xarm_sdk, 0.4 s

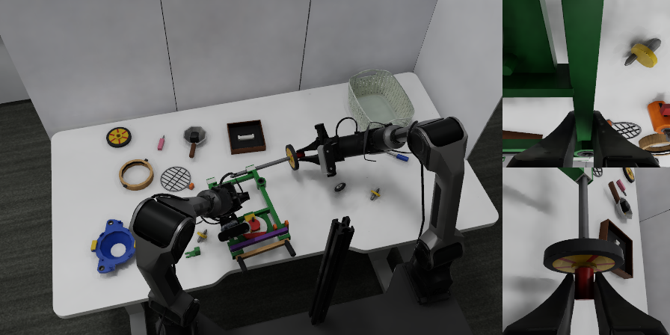R 379 -92 91, 38 75 -54, 72 12 68, 17. L 267 162 81, 46 3 -89, -14 99 -4, 12. Camera -433 230 1231, 57 -12 -81, -21 -98 0
right.set_servo_cartesian([379.5, -91.6, 91.0, 128.4, -29.5, 131.7])
right.set_gripper_position(140)
left.set_servo_cartesian([267.2, 162.3, 81.1, -177.6, 27.6, -171.0])
left.set_gripper_position(102)

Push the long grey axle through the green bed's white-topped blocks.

right.set_servo_cartesian([377.3, -77.0, 93.8, 128.4, -28.9, 131.7])
right.set_gripper_position(0)
left.set_servo_cartesian([269.1, 147.5, 83.0, -176.7, 27.6, -170.9])
left.set_gripper_position(0)
